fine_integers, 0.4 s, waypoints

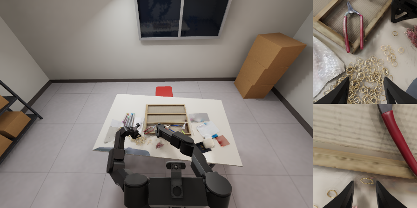R 531 73 13, 1 1 -100, 13 -99 -1, 31. L 516 282 97, 26 -55 -79, -83 -55 11, 50. Camera -122 73 1216, 68 3 -74, 1 -100 -3
53087,7302,1337,-31260,-2094,-145,3119,51617,28168,9705,23612,-12060,7180,4951

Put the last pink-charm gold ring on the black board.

53510,7303,1885,-31288,-2172,-340,3260,51614,28197,9694,23607,-12078,7165,4985
